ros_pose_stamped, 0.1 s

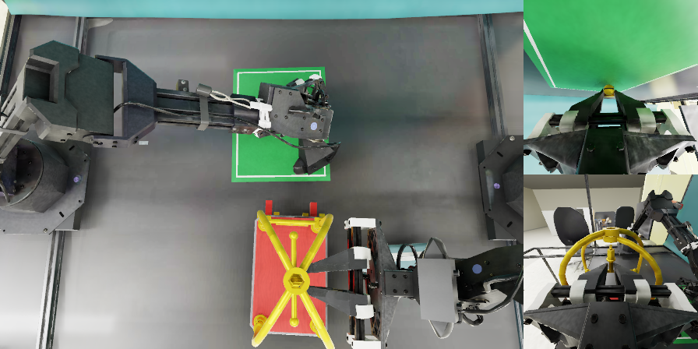R -158 -26 218, 1 100 -1, 100 -1 0, 8. L 180 16 25, 54 36 -76, -53 85 1, 21. Camera -134 3 680, 23 5 -97, 2 -100 -4
right_pose: {position: {x: -0.1581, y: -0.0265, z: 0.2183}, orientation: {x: -0.506, y: -0.501, z: -0.498, w: 0.495}}
right_gripper: {position: 0.0078}
left_pose: {position: {x: 0.1796, y: 0.0164, z: 0.0251}, orientation: {x: -0.258, y: 0.902, z: 0.103, w: 0.331}}
left_gripper: {position: 0.0213}

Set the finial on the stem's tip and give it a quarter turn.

right_gripper: {position: 0.0000}
left_pose: {position: {x: 0.1584, y: 0.0247, z: 0.0831}, orientation: {x: -0.287, y: 0.911, z: 0.067, w: 0.287}}
left_gripper: {position: 0.0000}
